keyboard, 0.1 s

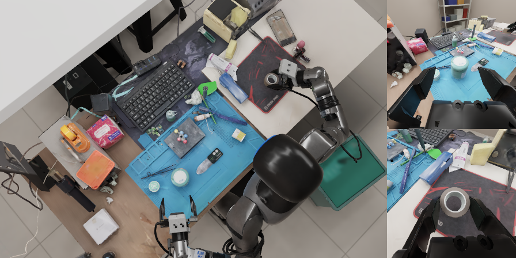R 286 1129 424, -76 63 17, 25 4 97, 49. L -48 1073 -1, -10 32 94, 99 1 10, 81. Camera 1201, 0 98 21, 100 0 0

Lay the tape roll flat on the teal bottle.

R> a4 r2 s3 q1 j1 x42
